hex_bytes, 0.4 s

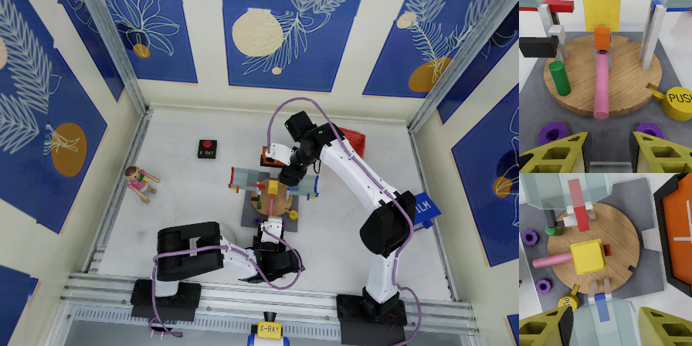R 102 773 468, -29 95 13, 31 -4 95, 42. L 60 895 345, 11 38 92, 99 -2 -11, 25. Camera 946, 2 85 52, 100 -2 0

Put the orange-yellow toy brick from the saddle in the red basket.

8227F08D785F80D7068CC8017F58077FB820802BA4
